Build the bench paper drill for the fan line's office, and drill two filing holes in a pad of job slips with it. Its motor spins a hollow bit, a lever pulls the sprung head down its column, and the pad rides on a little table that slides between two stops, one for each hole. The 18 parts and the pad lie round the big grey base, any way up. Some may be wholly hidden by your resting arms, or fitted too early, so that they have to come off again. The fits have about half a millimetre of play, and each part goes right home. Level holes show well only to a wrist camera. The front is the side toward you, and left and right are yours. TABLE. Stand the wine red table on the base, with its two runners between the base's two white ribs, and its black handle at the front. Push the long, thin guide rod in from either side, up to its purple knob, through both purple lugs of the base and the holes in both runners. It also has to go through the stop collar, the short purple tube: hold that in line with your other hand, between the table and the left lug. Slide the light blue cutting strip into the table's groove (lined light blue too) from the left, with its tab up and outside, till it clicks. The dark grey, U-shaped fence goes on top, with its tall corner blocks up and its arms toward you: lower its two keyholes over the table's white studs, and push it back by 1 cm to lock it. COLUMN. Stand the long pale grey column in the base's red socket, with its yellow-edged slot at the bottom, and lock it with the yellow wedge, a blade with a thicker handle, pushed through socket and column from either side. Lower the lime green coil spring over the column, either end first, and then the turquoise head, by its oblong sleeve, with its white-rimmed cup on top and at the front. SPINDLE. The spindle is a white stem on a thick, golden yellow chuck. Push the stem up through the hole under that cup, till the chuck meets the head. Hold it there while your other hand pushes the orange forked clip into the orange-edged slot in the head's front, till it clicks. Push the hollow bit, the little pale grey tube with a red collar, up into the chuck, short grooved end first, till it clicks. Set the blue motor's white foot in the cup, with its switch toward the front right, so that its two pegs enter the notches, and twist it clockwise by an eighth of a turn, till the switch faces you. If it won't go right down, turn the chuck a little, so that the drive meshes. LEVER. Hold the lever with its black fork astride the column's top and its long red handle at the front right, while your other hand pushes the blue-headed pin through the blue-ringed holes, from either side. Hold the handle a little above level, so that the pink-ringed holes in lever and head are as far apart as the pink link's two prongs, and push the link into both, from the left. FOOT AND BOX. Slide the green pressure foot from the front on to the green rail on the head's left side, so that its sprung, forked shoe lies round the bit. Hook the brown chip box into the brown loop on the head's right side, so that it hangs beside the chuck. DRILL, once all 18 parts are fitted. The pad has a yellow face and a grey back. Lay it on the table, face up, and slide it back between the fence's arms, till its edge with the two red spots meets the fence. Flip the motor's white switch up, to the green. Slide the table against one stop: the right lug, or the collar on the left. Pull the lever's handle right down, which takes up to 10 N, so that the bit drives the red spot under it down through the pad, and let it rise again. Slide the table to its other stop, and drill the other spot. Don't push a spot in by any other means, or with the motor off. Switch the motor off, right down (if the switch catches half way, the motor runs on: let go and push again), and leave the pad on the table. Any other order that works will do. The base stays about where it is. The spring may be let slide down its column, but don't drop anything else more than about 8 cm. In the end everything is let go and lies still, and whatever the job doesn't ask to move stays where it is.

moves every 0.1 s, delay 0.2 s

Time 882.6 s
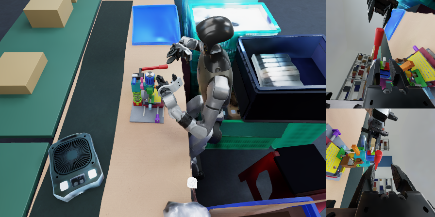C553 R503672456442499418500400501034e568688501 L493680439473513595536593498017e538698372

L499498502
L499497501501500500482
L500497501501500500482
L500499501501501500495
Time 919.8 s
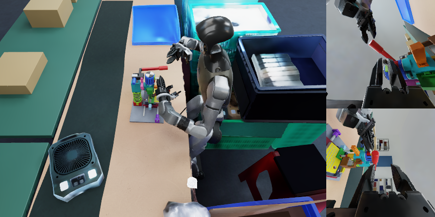C553 R503672456442499418500400501034e568688501 L494682440483474595438578510010e538698372

L494510499496497497491
L494510498496497497491
L494510498496497497491
L494510499496497497514
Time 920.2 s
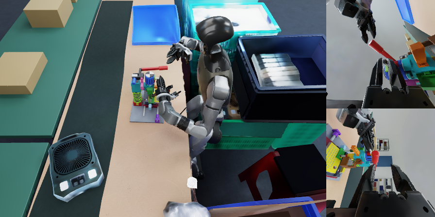C553 R503672456442499418500400501034e568688501 L494682440483474595438578510010e538698372

L494511498496497498510
L494510498496497498506
L496507498498498499500
L497506499498498499500
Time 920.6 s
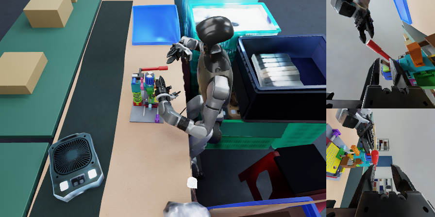C553 R503672456442499418500400501034e568688501 L493683439482476595439579508020e538698372

L497505499498498499500
L498506495498498499500
L499507491
L500507488
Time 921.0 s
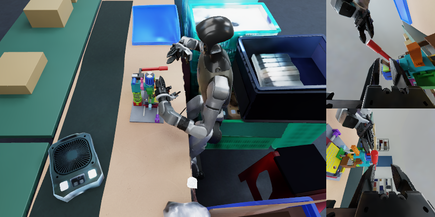C553 R503672456442499418500400501034e568688501 L493683439482475595439579508020e539697372

L500507489497499499500
L501508489497499499500
L500507491
L500507491498499499525
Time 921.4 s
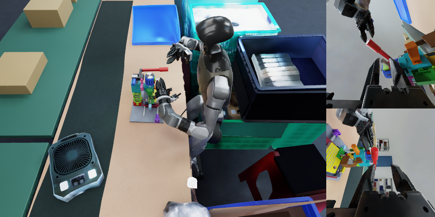C553 R503672456442499418500400501034e568688501 L494684436481476595438578508020e540697370

L502500492501500500525
L506491495504503502514
L506492495504502502500
L506491495504503502500
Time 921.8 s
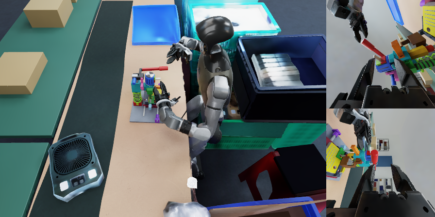C553 R503672456442499418500400501034e568688501 L492689433476483596441581500044e541696368

L506492495504503502500
L505491495504503502500
L505492495504502502500
L506492495504502502500
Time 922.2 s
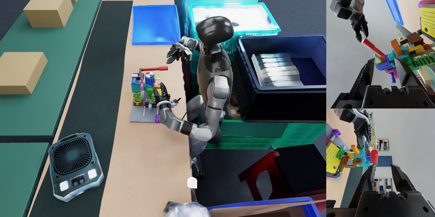C553 R503672456442499418500400501034e568688501 L493689431477482596441581501044e542695367

L506492495504502502500
L506492495504503502500
L505491496504503502500
L505492497503502502500
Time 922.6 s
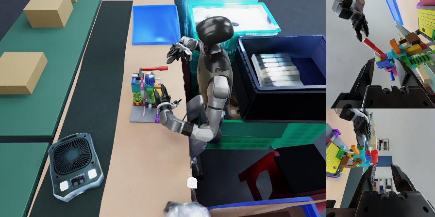C553 R503672456442499418500400501034e568688501 L493689429477482596441581501044e543695366

L505492498503502502500
L505491499504503502500
L505490501504503503500
L505490501504503502500
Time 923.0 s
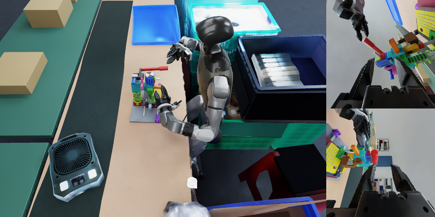C553 R503672456442499418500400501034e568688501 L493690428476482596441581500044e544695366

L504491501504503502500
L504490501504503502500
L504492501503502502500
L502495501
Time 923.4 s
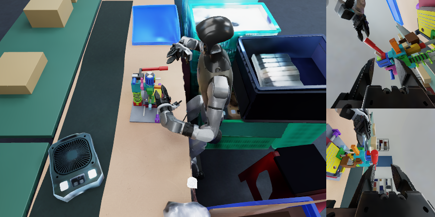C553 R503672456442499418500400501034e568688501 L494689428477481596441581502044e544695366

L502495500
L501497500
hold
hold
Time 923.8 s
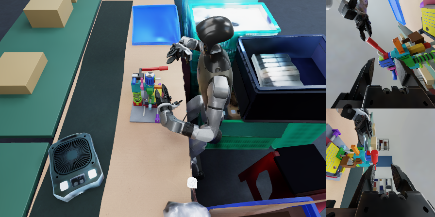C553 R503672456442499418500400501034e568688501 L494687428479479595440580504044e543695366

hold
hold
hold
hold
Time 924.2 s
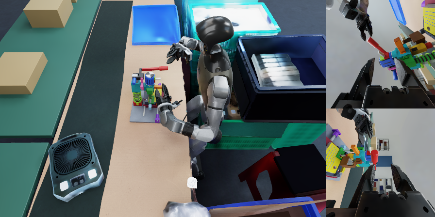C553 R503672456442499418500400501034e568688501 L495687428479479595440580504044e543695366

hold
hold
hold
hold
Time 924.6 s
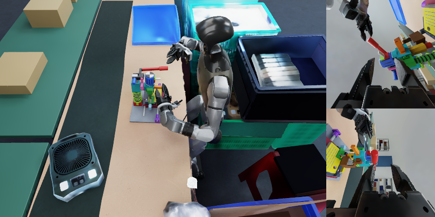C553 R503672456442499418500400501034e568688501 L495687428479479595440580504044e543695366

hold
hold
hold
hold
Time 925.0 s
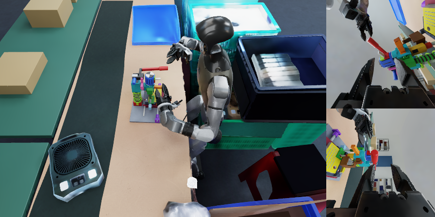C553 R503672456442499418500400501034e568688501 L495687428479479595440580504044e543695366

hold
hold
hold
hold
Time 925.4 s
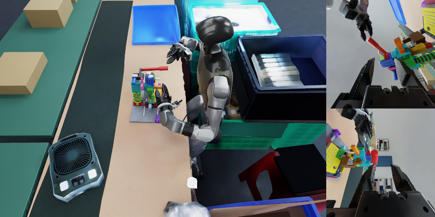C553 R503672456442499418500400501034e568688501 L495687428479479595440580504044e543695366

hold
hold
hold
hold
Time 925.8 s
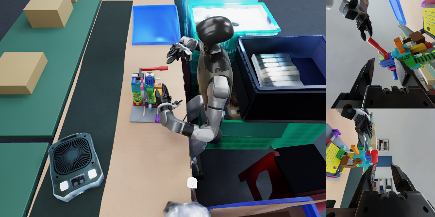C553 R503672456442499418500400501034e568688501 L495687428479479595440580504044e543695366

hold
hold
hold
hold
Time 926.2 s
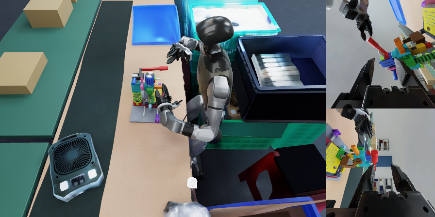C553 R503672456442499418500400501034e568688501 L495687428479479595440580504044e543695366

hold
hold
hold
hold
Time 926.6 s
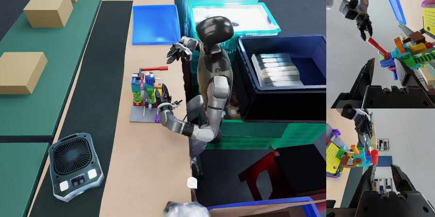C553 R503672456442499418500400501034e568688501 L495687428479479595440580504044e543695366

hold
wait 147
R500504498
R500508496
R500510495
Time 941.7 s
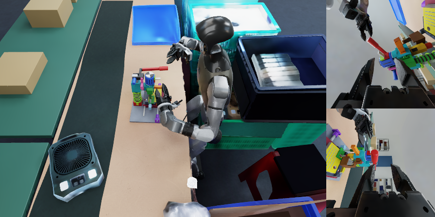C553 R503672456442499418500400501034e568689500 L495687428479479595440580504044e543695366

R500509496
R499507496
R499507496
R499506496
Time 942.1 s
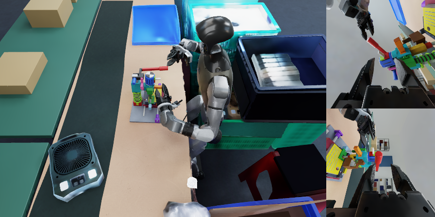C553 R503675455442499418500400501034e569690499 L495687428479479595440580504044e543695366

R499507497
R499505498
R500503499
hold
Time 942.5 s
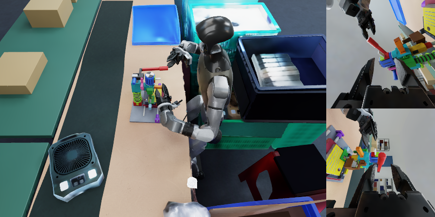C553 R503677454442499418500400501034e569692498 L495687428479479595440580504044e543695366

hold
hold
hold
hold
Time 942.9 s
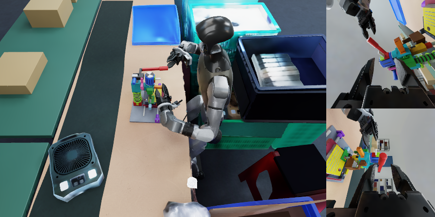C553 R503677454442499418500400501034e569692497 L495687428479479595440580504044e543695366

hold
hold
hold
hold
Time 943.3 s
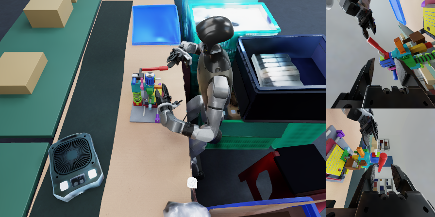C553 R503678454442499418500400501034e569692497 L495687428479479595440580504044e543695366

hold
hold
hold
hold
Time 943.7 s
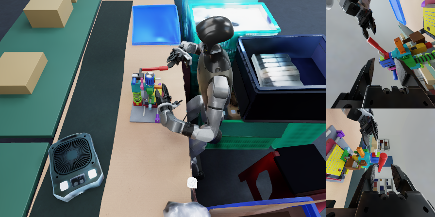C553 R503678454442499418500400501034e569692497 L495687428479479595440580504044e543695366

hold
hold
hold
hold
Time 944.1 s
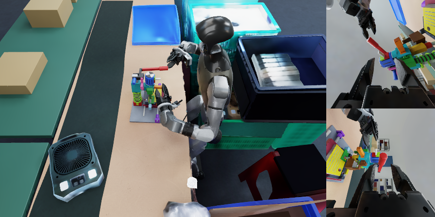C553 R503678454442499418500400501034e569692497 L495687428479479595440580504044e543695366

hold
hold
R493499491499500499500
R487499482
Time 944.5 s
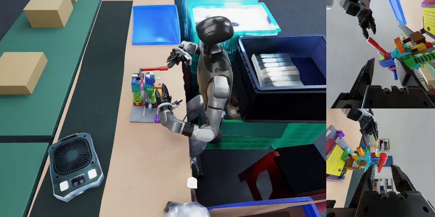C553 R503678454442499418500400501034e567693497 L495687428479479595440580504044e543695366

R485500477
R487502478
R490503483
R495499490
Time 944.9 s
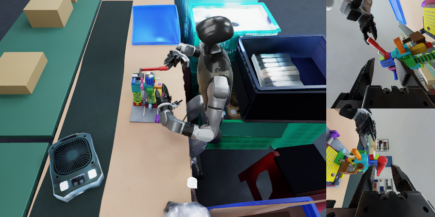C553 R498677447443498418500400502034e563695496 L495687428479479595440580504044e543695366

R498495496
R500489498
R500484499
R500483500
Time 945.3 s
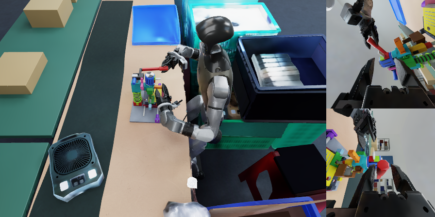C553 R496676445442500418499400501034e560696496 L495687428479479595440580504044e543695366

R499485500
R500489500
R500493500
R501496500
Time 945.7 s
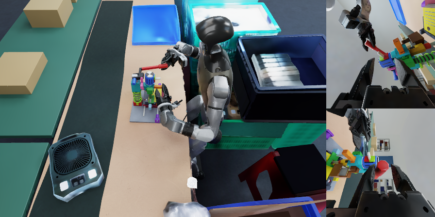C553 R496672445442500418498400501034e558695497 L495687428479479595440580504044e543695366

R501497499
R501497499
R501497499
R501497500
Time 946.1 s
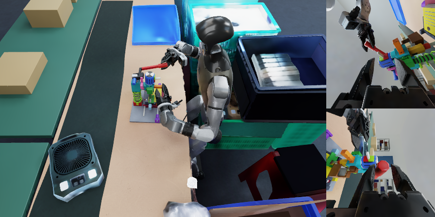C553 R496671445442500418498400501034e557695497 L495687428479479595440580504044e543695366

R501498500
hold
hold
hold
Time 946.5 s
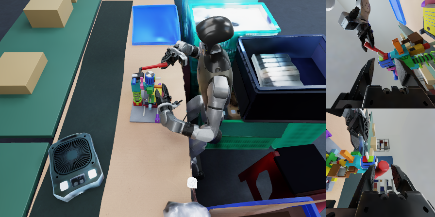C553 R496671445443499418499400502034e557695498 L495687428479479595440580504044e543695366

hold
hold
hold
hold
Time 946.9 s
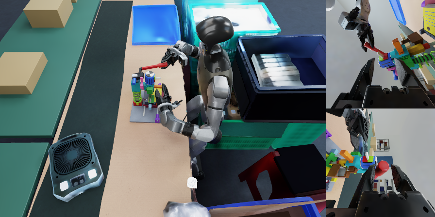C553 R496671445443499418499400502034e557695498 L495687428479479595440580504044e543695366

hold
hold
hold
hold
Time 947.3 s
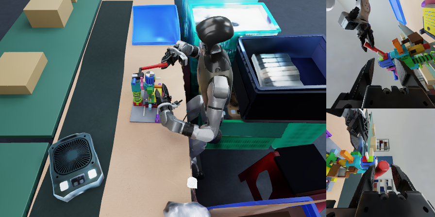C553 R496671445443499418499400502034e557695498 L495687428479479595440580504044e543695366

hold
hold
hold
hold
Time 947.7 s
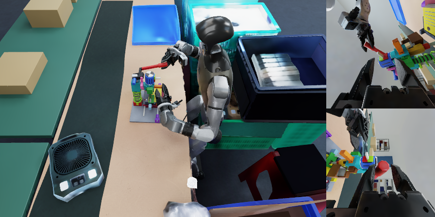C553 R496671445443499418499400502034e557695498 L495687428479479595440580504044e543695366

hold
hold
hold
hold
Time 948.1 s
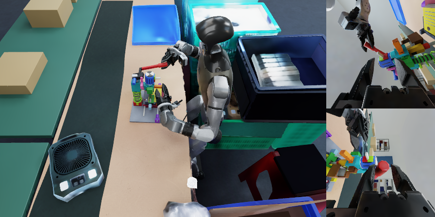C553 R496671445443499418499400502034e557695498 L495687428479479595440580504044e543695366

L501499498500500493500
L502497496499500486500
L503493496500501480494
L504491498500501479494
